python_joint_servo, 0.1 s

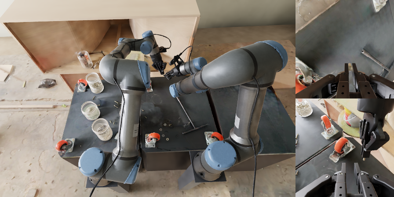R joints -71 -115 -124 7 111 -24, 597 -118 225, 44 52 -73, 76 -65 -1, 18. L joints -101 -145 -56 -85 67 27, 680 -99 157, -32 -34 -88, -51 -72 47, 9. Camera -184 28 1089, 56 0 -83, -4 -100 -2
right.servo_j([-1.236, -2.014, -2.156, 0.131, 1.929, -0.426])
right.gripper.move(0.018)
left.servo_j([-1.762, -2.523, -0.978, -1.484, 1.163, 0.476])
left.gripper.move(0.009)

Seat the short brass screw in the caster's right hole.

right.gripper.move(0.017)
left.servo_j([-1.764, -2.533, -1.028, -1.354, 1.269, 0.396])
left.gripper.move(0.000)
